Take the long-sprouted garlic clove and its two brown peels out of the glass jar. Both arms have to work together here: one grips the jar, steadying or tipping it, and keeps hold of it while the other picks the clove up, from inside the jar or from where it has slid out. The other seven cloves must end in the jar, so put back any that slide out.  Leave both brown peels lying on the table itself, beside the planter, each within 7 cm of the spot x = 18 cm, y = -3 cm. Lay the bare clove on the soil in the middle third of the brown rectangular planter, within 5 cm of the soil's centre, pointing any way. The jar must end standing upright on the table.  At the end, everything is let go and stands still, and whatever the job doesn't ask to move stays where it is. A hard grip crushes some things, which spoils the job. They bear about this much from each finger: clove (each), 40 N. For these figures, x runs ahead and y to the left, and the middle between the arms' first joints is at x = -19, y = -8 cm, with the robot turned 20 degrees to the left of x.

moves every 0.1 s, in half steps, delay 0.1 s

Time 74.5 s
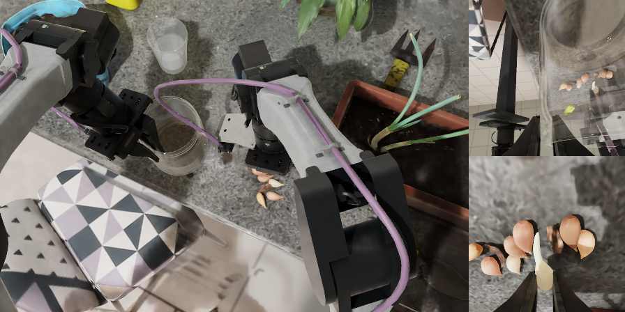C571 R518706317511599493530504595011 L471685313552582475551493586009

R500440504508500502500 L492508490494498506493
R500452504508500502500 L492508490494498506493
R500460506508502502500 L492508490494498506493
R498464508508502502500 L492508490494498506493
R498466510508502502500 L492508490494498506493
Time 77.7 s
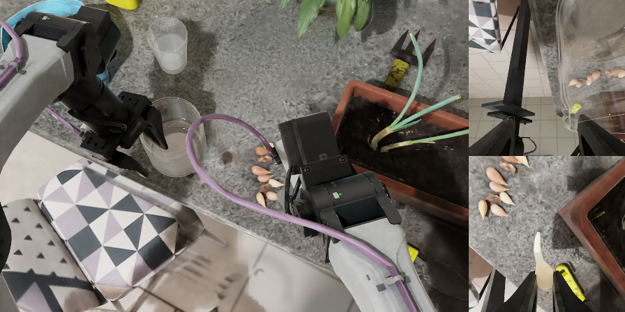C571 R534678297514591539589471535011 L469680311548582469552501585039

R591460484557566525500 L494416510536536490489
R597458484559564527500 L506448494542552488500
R597458484559562527500 L515474481547564488500
R593460484559558527500 L523480481555572485500
R584460498555548526500 L527478485561576483500
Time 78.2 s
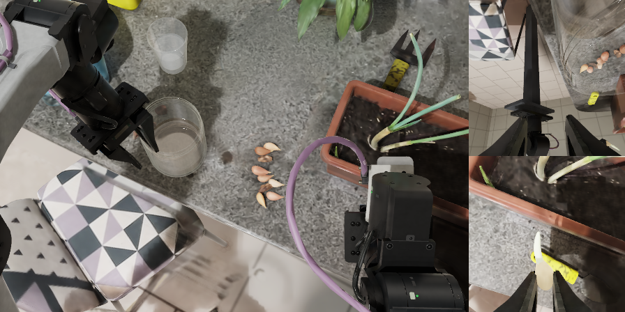C571 R556673288524579556597482484011 L469675306541584464574493567028

R579462512553542522500 L528478497567578479500
R564464547543526516500 L530482505569578477500
R555464576537514510500 L532484507569578477500
R542462590530502505500 L535486510569578477500
R534460593526498499500 L537484512569578475500
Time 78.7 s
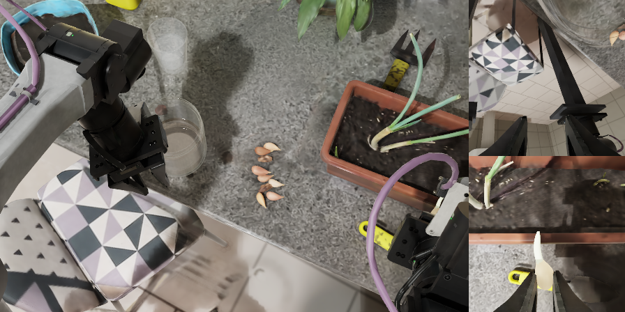C571 R569674289528575560591497460011 L472678297529589466595478523028

R525446575528498493500 L539484518567576475500
R519436557530498491500 L543484522567574475500
R514442541526498491500 L547486526565572473500
R512452534522498493500 L551486528563570473500
R509454532520498493500 L553486532561568473500
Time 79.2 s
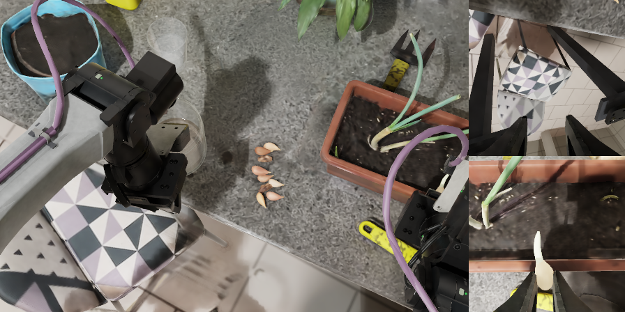C571 R571673295528573562592499460011 L476682292521594473593472475028

R509456532520498493500 L558484535561566473500
R509460528518500493500 L566486539561570473500
R507472520514500495500 L574488541563576471500
R505484512508500498500 L592498548567586471500
R502492504 L607506555569596471500
